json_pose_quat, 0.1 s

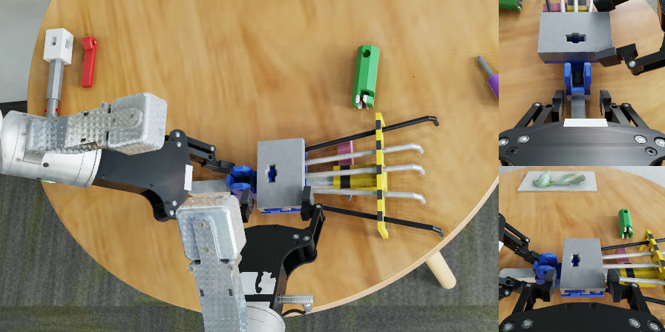R 469 -17 55, 86 6 -50, 7 -100 1, 53. L 494 56 34, 3 -65 -76, -100 -6 1, 35. Camera 309 -208 715, 28 31 -91, 10 -95 -29
{"right": {"position": [0.469, -0.017, 0.055], "rotation": [0.014, -0.865, -0.031, -0.500], "gripper": 0.053}, "left": {"position": [0.494, 0.056, 0.034], "rotation": [0.240, 0.684, -0.643, 0.248], "gripper": 0.035}}

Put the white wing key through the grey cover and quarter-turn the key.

{"right": {"position": [0.455, -0.018, 0.064], "rotation": [0.013, -0.865, -0.032, -0.501]}, "left": {"position": [0.497, 0.065, 0.050], "rotation": [0.219, 0.675, -0.657, 0.254]}}
